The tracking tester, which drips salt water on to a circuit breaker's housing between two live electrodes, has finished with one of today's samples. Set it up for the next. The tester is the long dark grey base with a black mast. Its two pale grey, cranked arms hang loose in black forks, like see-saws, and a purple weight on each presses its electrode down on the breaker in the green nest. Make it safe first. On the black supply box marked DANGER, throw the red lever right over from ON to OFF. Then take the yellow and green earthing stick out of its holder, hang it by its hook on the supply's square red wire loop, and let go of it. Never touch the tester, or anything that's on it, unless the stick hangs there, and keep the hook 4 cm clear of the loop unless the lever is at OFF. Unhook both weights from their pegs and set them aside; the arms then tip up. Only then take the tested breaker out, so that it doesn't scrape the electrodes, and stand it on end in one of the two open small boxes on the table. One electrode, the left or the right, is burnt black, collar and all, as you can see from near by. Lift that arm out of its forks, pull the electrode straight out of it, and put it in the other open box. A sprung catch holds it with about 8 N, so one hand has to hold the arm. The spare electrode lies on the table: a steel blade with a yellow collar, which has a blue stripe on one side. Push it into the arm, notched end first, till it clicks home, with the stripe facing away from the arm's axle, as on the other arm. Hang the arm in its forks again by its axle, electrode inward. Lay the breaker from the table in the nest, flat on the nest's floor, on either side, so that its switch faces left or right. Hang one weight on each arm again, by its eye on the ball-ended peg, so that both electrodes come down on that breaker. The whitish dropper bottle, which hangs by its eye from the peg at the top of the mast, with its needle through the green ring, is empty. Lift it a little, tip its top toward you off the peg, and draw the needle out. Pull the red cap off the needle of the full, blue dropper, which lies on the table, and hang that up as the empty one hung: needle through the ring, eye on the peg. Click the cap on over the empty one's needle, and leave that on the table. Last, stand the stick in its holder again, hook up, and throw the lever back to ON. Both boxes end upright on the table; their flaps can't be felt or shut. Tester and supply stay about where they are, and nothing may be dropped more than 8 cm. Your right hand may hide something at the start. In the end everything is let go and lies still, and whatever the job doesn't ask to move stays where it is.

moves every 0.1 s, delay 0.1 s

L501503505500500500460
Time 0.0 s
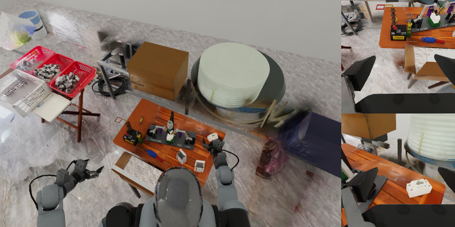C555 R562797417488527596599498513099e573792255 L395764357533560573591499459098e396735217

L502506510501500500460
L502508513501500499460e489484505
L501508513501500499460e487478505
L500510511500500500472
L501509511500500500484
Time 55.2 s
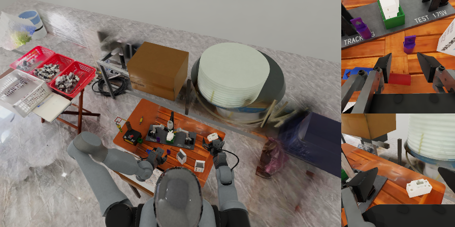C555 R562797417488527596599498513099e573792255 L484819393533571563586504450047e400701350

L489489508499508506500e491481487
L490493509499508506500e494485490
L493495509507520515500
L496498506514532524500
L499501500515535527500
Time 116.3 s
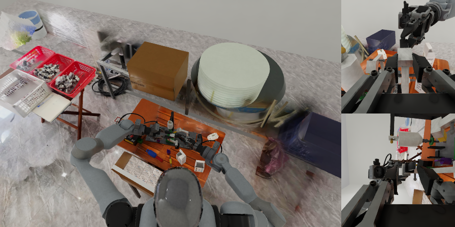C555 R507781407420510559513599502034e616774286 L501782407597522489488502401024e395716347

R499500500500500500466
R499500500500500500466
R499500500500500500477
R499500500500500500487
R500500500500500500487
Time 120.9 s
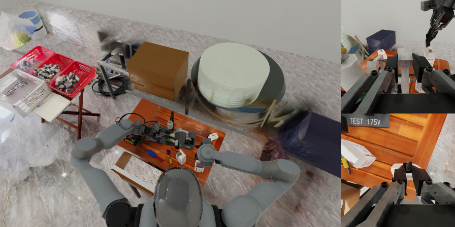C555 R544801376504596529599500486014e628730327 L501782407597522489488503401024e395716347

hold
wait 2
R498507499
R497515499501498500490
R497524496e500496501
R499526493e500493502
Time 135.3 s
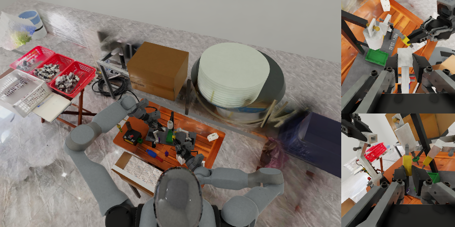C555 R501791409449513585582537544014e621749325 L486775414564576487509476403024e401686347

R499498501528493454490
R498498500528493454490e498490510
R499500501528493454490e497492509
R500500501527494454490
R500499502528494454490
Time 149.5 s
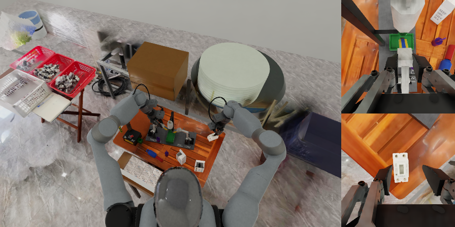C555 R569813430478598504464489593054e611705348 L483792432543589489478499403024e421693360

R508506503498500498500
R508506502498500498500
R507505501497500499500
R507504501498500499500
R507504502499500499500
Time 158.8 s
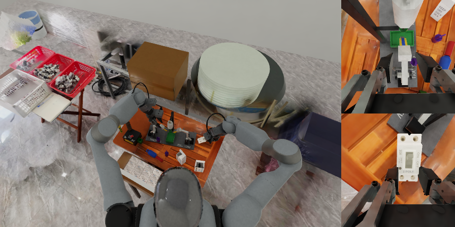C555 R555815419465592520466468588031e623703337 L480791432542590489477499403041e421692360

R488494494505500504490 L497493495498495498507
R487495493505500503490 L497492495499494498505
R485494492505500503490 L498492495499494499500
R485494493505500504490 L498492494498495499500
R486494493505500504490 L498492494499495498500
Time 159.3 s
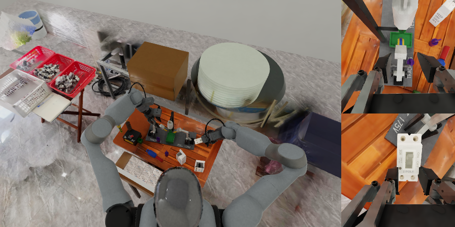C555 R549812416459587528469458585031e627703332 L479786431545589491486498401047e416689357

R490496494504500503490 L498494496499496499500
R489497493504500503490 L499495494499496499500
R488496494505500503490 L500496493498495498500
R486496492505500504490 L498496492498494498500
R485495492505500504490e507509490 L498496493499495499500
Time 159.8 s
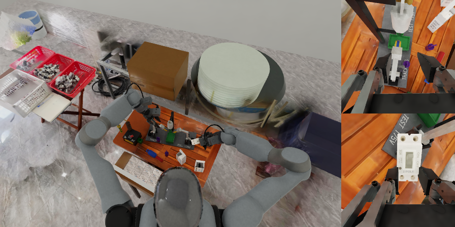C555 R544810414455582534471450582031e630704328 L479783429548588493493496400047e412687354

R486496492505500504490 L500495492499495498500
R485495493506500504490 L500496493498495498500
R490497495504500503490 L499498494498496499500
R489497494503500503490 L500498494499496499500
R488496495505501503490 L500498493499495498500
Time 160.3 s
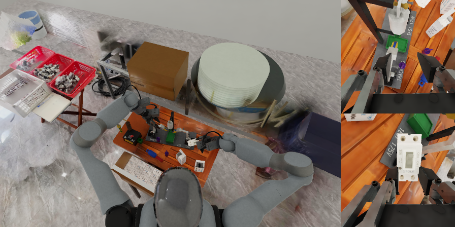C555 R537808410450576542475441577031e633708324 L478780426551586496502494400047e407685350

R486496493505500504490 L500498491498495498500
R486496491505500504490 L501498490498495498500
R487495493506500504490 L501498491498495498500
R485496492505500504490 L500498491498495498500
R491498494503500502490 L500499494499497499500
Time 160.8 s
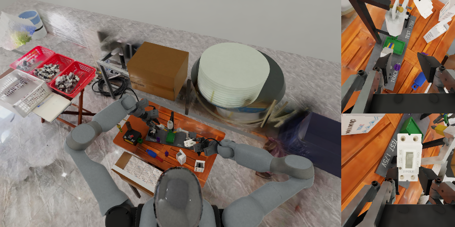C555 R531806408446568550480432571031e634710322 L479779423554584499511491401047e402684347

R491498495503500502490 L501500493499496499500
R489496496505501503490 L502501491498495498500
R486497493505501504490 L502501488498495498500
R486496492505500504490 L502501489498495498500
R487496493506500504490 L503500488498495498500
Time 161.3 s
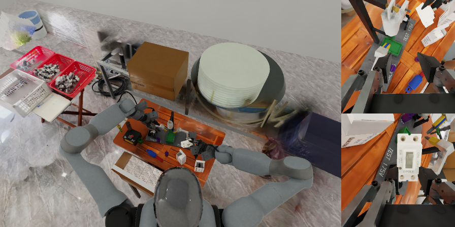C555 R525804406443560555485426565031e634713322 L479779419557582501519488403047e398684343

R487496493506500503490 L502501489498495498500
R486498492505501503490 L504502487497495497500
R485497492505501504490 L504503487497495497500
R485498491505500504490 L504504486498495498500
R485497493505500504490 L505505486498495498500
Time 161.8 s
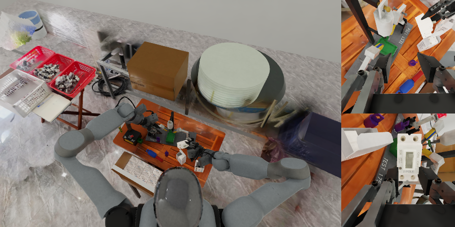C555 R519802403440551562491419557031e633716323 L481779414560580504528484405047e393685339

R485497493505500504490 L505504485497495498500
R486497493505500503490e498514501 L504504487497495498500
R487497494505500503490e498514501 L505505487498496498500
R487496495505501504490 L506506486498496498500
R487496495505501504490 L506507483497495497500
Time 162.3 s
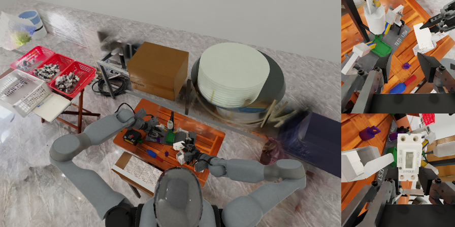C555 R512801401438541567496413550031e632722324 L483781409563577507536480409047e389687336

R486496494505500503490 L506507483497495497500
R487496494506500503490 L506508484497496498500e496499495
R487496495505500503490 L506507485497497498500e498497496
R490499495504500503490 L504506488498497499500
R495498499503500502490 L504505489499497499500
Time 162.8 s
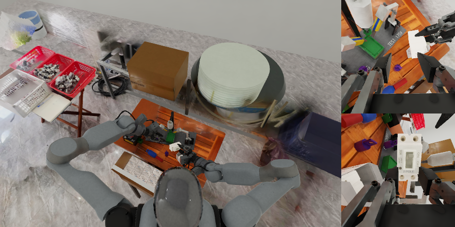C555 R506799398436531571502409542031e629727327 L486784403566575509542474413047e386688333

L504506489499498498500
L504506489498498498500
L503506490498498499500e499498499
L503505491498498499500e500497499
L502505492
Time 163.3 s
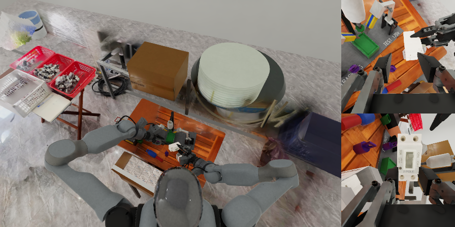C555 R505799398436530571503409540031e628728327 L488786399567573511545471416047e385689332

L502504493499499500500
L502504493499498499500
L502504494
L502504493
L502504494499499500500
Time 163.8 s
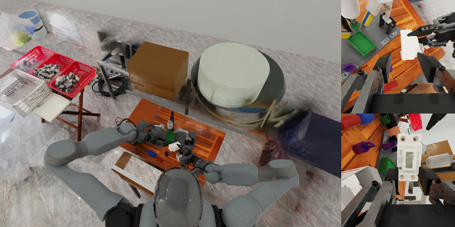C555 R505799398436529571503408540031e628728327 L489787397568572512546470417047e384689331

L502504494499498499500
L501504494
L501504493498499499500
L502504494
L501504494499498500500
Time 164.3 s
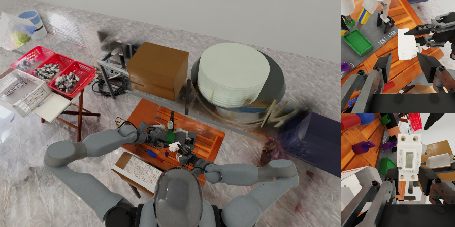C555 R505799398436529571503408540031e628728327 L491788395569572512548468418047e384690331

L502504494
L502503493499499499500
L500502496
L499502498
L499502498
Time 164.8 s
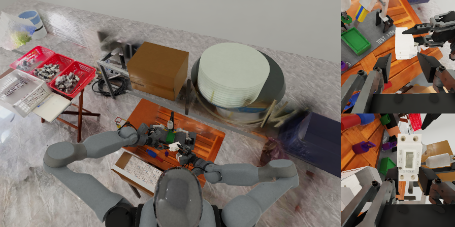C555 R505799398436529571503408540031e628728327 L492789393569571513549467419047e383690330

L499502498
L499502498
L499502498
L499502498
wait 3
L502503501
L504506501
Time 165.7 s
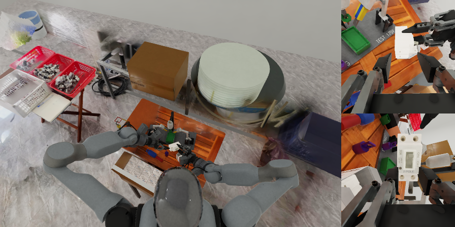C555 R505799398436529571503408540031e628728327 L491789393569571513549467419047e383691330

L505506502
L504505503500501501500
L504504503
L504503503
L503503503
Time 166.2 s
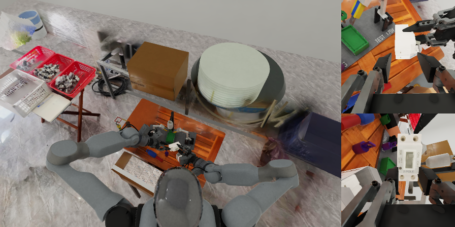C555 R505799398436529571503408540031e628728327 L493792393569572512549467419047e385691333

L503502503
L503502502
L504502502
L504503502
L504503502
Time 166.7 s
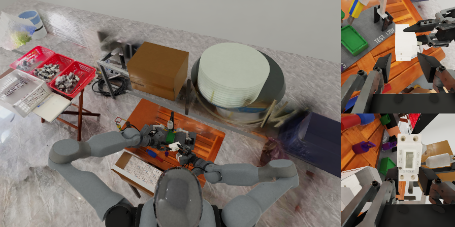C555 R505799398436529571503408540031e628728327 L494794393568572512549467419047e386692334

L504503502
L504502503
L503502503
L503502502
L503502502
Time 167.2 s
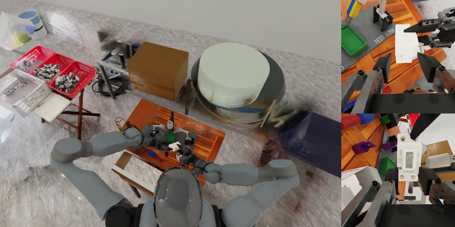C555 R505799398436529571503408540031e628728327 L496796394568572512549467419047e387693336

L503500502
L502499502
L501499502500500500460
L501499501500500500460
L501499501500500500463
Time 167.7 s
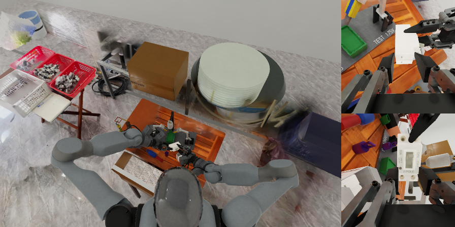C555 R505799398436529571503408540031e628728327 L496796394568572512549467419033e388693337

L501499501500500500472
L501499501500500500472
L501499500500500500472
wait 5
R500500499499500500524
R500500499499500500524
R500500499500500500521
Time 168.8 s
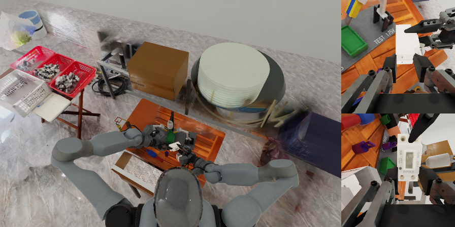C555 R505799398436529571503408540032e628728327 L496796394568572512549467420029e388693337

R500501500500500500507
hold
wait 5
R504499495
R508497491
R510496488
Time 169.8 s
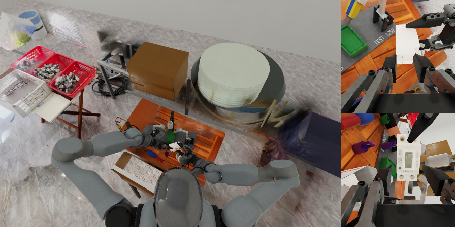C555 R506798397436529571503408540054e629728326 L497796394568572512549467419029e388693337

R509495488
R509495488
R505496492
R505497492
R507497490500500502500
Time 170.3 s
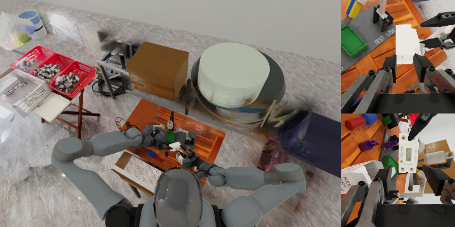C555 R510797392436529571503409540054e633726321 L497796394568572512549467419029e388693337

R509498488500500503500
R509499487
R510500487500500502500
R509499487501500503500
R506501491
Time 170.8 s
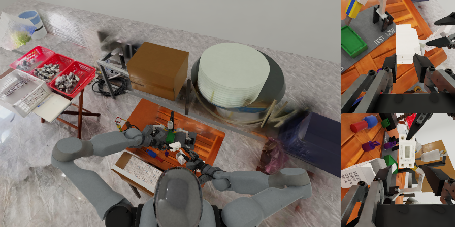C555 R515796387435526571507408539054e636724315 L497796394568572512549467419029e388693337

R506500491500499501500
R508498489500499502500
R511499488500500502500e507499482
R509499487500500503500e507500483
R509498488
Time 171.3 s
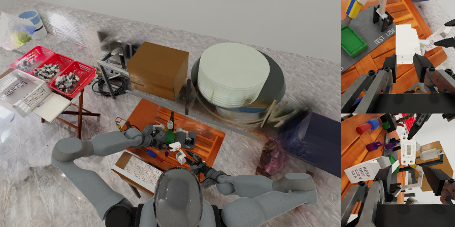C555 R519796382433523571509408539054e639723309 L497796394568572512549467419029e388693337

R509498488500500502500
R506499491
R506500491500500502500 L500501501501498501490
R507498489501499503500 L499502502502496502490
R510500487 L500502501502495501490
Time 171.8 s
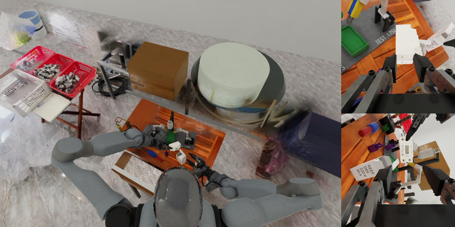C555 R523794377432520571513409538054e641722303 L496796394567573514551468420029e388693337

R512501489500500502500 L499502502502495501490
R510499488 L499503502502495501490
R510501488500500502500 L499503501502495501490
R507500492 L499502500501496500490
R503501496 L498504502504492501490
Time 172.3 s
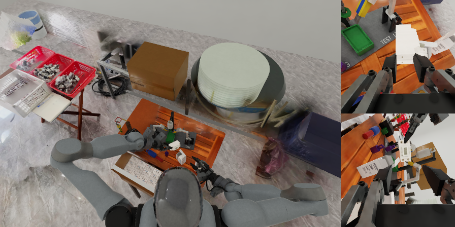C555 R527794372431517570516409538054e643720298 L496797395564574522558472424029e387693336

L496507506507486503490
L498510502506485503490
L499510501506485503490
L499510503507485503490
L499510502507485502490
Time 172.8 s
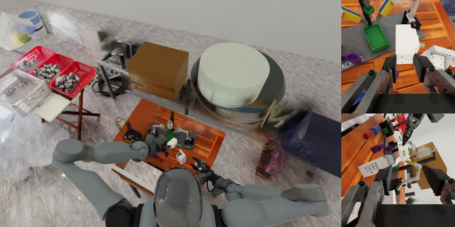C555 R528794372431517570516409538054e643720297 L494801400551572547578485439029e388697338

L498512503507485502490
L498513504507486502490
L500509502504492501490e509517511
L498509503504493500490e507518509
L494509508506489500490
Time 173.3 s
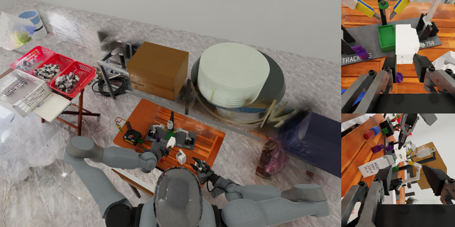C555 R528794371431517570516409538054e643720297 L493805403536567565590494457029e394705346

L496513505505490501490
L497512507505492501490
L495512509504493501490
L494512510504493501490
L494511511505492500490
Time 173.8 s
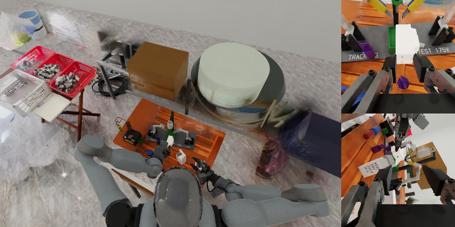C555 R528794371431517570516409538054e643720297 L491810406524561575596498471029e401712352

L496510508503494500490
L498507509
L500503513e509496506
L501502513e509494506
L500501513
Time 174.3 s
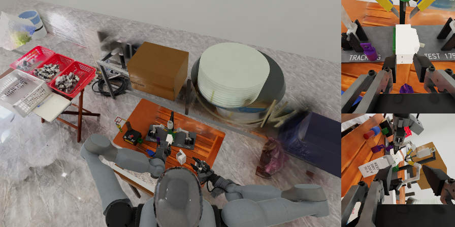C555 R528794371431517570516409538054e643720297 L490814410519559579597499477029e406716355

L499502512
L500502510
L501501508
L500502507
L500503507e507497504
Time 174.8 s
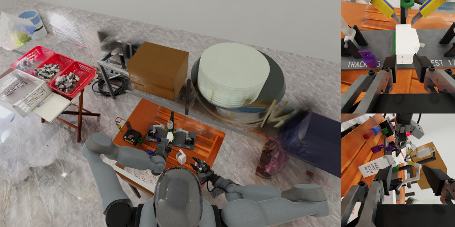C555 R528794371431517570516409538054e643720297 L491814415519558579597499477029e408715356

L501502506e508497504
L500500507
L499501507
L500501507
L501501506
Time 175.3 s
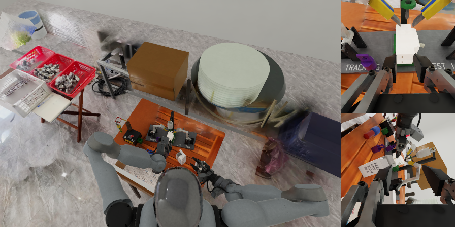C555 R528794371431517570516409538054e643720297 L491815417519558579597499477029e409714357

L500501505
L500502505
L500502506e506498503
L500502506e506498503
L499500507
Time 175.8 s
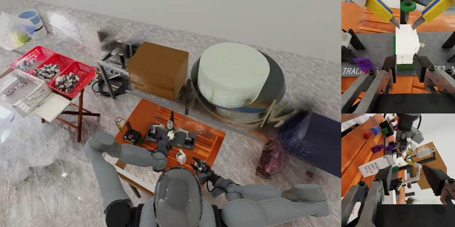C555 R528794371431517570516409538054e643720297 L492815420519559579597499477029e411714358

L499501506
L500501504
L500500502
hold
hold
